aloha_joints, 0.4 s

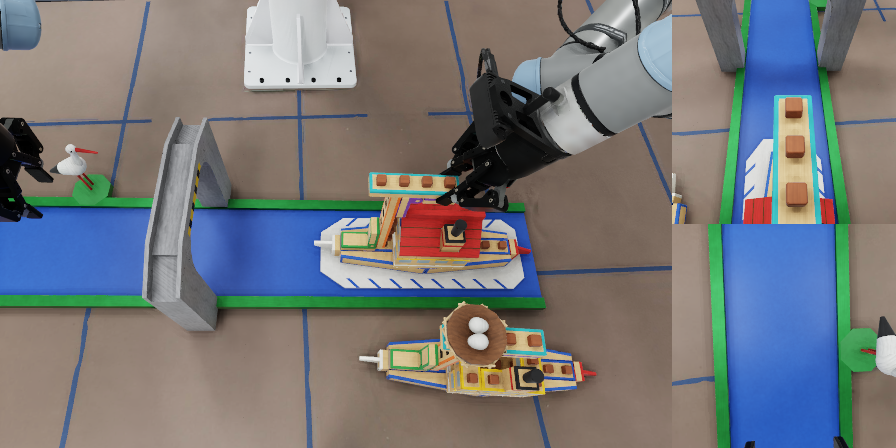R joints 60 -71 114 -106 127 134, 510 -395 216, -1 1 -100, -100 7 1, 57. L joints -58 -121 -93 -123 -147 23, 551 195 258, -4 -49 -87, -100 8 0, 32. Camera 845 -9 791, -42 7 -91, 8 100 5
[-1.020, -2.120, -1.624, -2.140, -2.571, 0.409, 0.36, 1.049, -1.245, 1.984, -1.846, 2.225, 2.335, 0.65]

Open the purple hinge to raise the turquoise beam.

[-1.021, -2.119, -1.624, -2.140, -2.572, 0.409, 0.82, 1.049, -1.245, 1.984, -1.846, 2.225, 2.335, 0.65]
